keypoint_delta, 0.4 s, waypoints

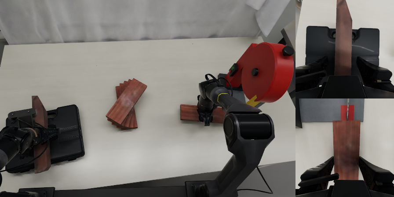R 332 825 352, 24 97 -1, -5 0 -100, 70. L -315 779 222, -10 94 33, 97 2 26, 85. Camera 869, 9 89 44, 99 -10 0

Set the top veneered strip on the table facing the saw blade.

R500511499499499481500500521 L500500500496500499505500501
